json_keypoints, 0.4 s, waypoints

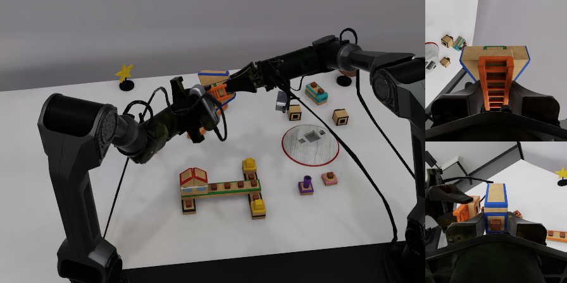R 416 10 250, 8 93 -35, 87 -24 -43, 31. L 370 67 258, 72 -67 -19, 47 27 84, 31. Camera -489 151 1047, 68 -7 -73, -11 -99 0
{"right": {"points": [405.9, -102.3, 291.9, 393.7, 15.7, 260.8, 438.3, 3.5, 238.8]}, "left": {"points": [284.0, 147.6, 280.6, 382.4, 74.3, 279.4, 358.2, 60.4, 236.5]}}

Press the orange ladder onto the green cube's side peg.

{"right": {"points": [405.9, -102.3, 291.9, 407.3, 12.0, 254.1, 424.7, 7.2, 245.5]}, "left": {"points": [289.1, 146.1, 277.5, 380.1, 68.4, 263.5, 370.6, 62.9, 246.7]}}
